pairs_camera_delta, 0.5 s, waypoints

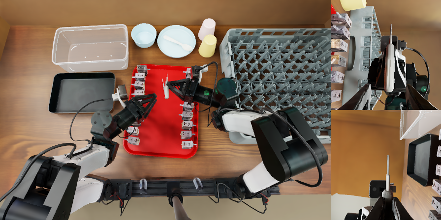R 17 -86 657, -94 -31 13, 4 27 96, 10. L -43 -37 642, 78 -59 23, 5 -30 -95, 35. Camera 787, 0 -31 -95

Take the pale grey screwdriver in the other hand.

R: position x=-3 y=+1 z=+0 rotation rx=-3.9 ry=-1.9 rz=-0.7 grip=-10 | L: position x=+9 y=-2 z=-6 rotation rx=-1.5 ry=+3.1 rz=+1.2 grip=-1
